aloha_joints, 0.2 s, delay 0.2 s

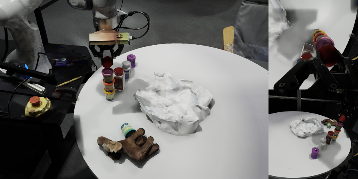R joints -8 -19 3 -159 1 139 -116, 367 -35 204, -3 0 -100, -94 -33 3, 37. Camera 701 -905 906, -18 71 -68, 97 25 0
[-0.143, -0.328, 0.052, -2.770, 0.020, 2.434, -2.031, 0.42]

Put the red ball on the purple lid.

[-0.151, -0.309, 0.039, -2.800, 0.016, 2.512, -2.056, 0.00]
